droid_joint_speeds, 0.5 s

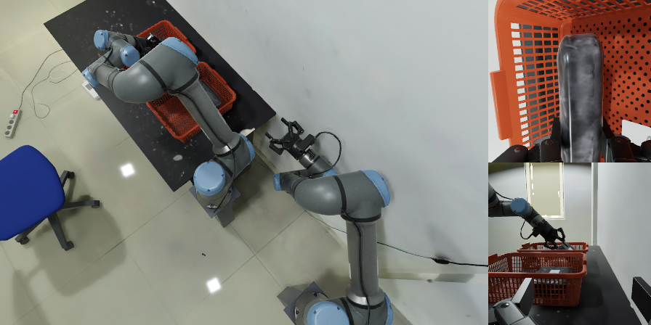R joints -30 -146 -100 73 125 3, 339 329 882, -10 99 10, 100 10 0, 88. L joints 8 -128 -85 -65 46 191, 226 1005 803, 71 0 -71, -71 0 -71, 34. Camera -105 -21 1969, 22 26 -94, 77 -64 0

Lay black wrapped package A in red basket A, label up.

[0.00, 0.00, 0.00, 0.00, 0.00, 0.00, 0.00, 0.06, -0.04, -0.02, 0.00, 0.01, 0.08, 0.00]
